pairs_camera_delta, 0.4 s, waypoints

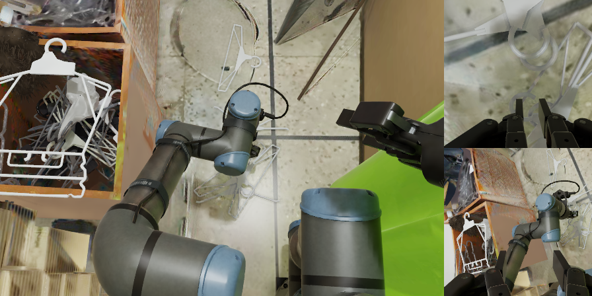R 173 -25 497, -45 -23 87, 75 43 50, 50. L 42 20 1200, -4 39 92, 93 36 -12, 19. Camera 1211, -2 -30 -95

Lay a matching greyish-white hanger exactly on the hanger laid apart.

R: position x=+0 y=+0 z=+0 rotation rx=-0.1 ry=+0.0 rz=-0.1 grip=-1 | L: position x=-4 y=+112 z=-36 rotation rx=+0.7 ry=+1.8 rz=-2.8 grip=-1
